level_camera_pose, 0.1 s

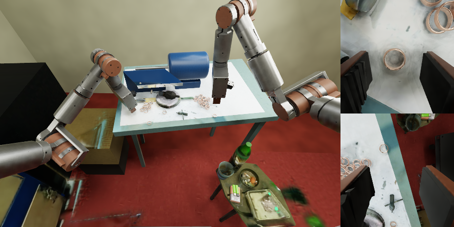R 180 437 460, 13 99 -1, -17 1 -99, 39. L -192 565 526, 15 98 12, 64 0 -77, 41. Base. Head 0 49. Camera 589, 0 76 65, 100 0 0
R545609365513599499483501401039 L452641382515598512564500423041 B500500500 E500500

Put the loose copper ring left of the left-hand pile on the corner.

L452642382515598512564500423040 E500499
